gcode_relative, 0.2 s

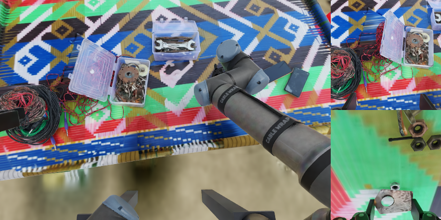R 619 -336 21, -1 -55 -83, 100 3 -4, 53. L 372 373 423, 48 2 -88, 0 -100 -2, 88. Camera 277 49 743, 29 -1 -96, -1 -100 1

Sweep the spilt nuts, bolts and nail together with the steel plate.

T1 G91 G1 X-0.1 Y11.6 Z0.4 A0.0 B0.0 C0.0 S35.2
